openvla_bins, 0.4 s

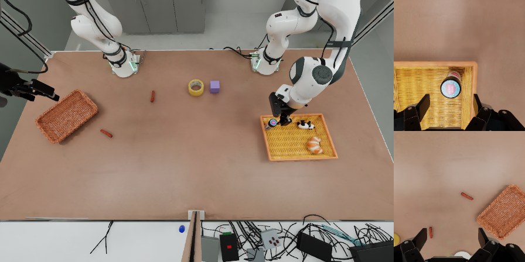R -539 -114 546, 4 26 97, -100 -2 4, 89. L 451 -75 860, 3 35 94, -5 -93 35, 75. Camera 938, -1 -33 -94

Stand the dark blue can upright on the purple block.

128 128 128 128 128 128 253 129 129 127 128 128 128 212
